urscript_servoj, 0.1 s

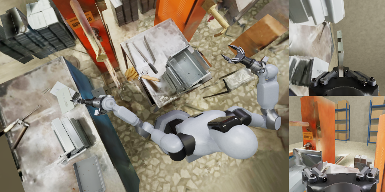R joints -103 40 95 117 64 -32 -45, 415 -406 328, 88 45 -14, 45 -89 0, 90. L joints 33 -72 -58 -86 -78 -24 -44, 577 720 208, 51 84 -19, 9 17 98, 11. Camera 215 306 1267, 16 -7 -99, -43 -90 0
servoj([-1.7995, 0.7055, 1.6649, 2.0453, 1.1138, -0.5541, -0.7872]) # right
rq_move(0) # right
servoj([0.5705, -1.2498, -1.0061, -1.5007, -1.3642, -0.4199, -0.7715]) # left
rq_move(224) # left

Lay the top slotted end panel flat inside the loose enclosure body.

servoj([-1.7958, 0.6069, 1.6516, 2.0461, 1.2057, -0.5538, -0.7003]) # right
servoj([0.5881, -1.2234, -1.0302, -1.5686, -1.3602, -0.4020, -0.8161]) # left
rq_move(255) # left
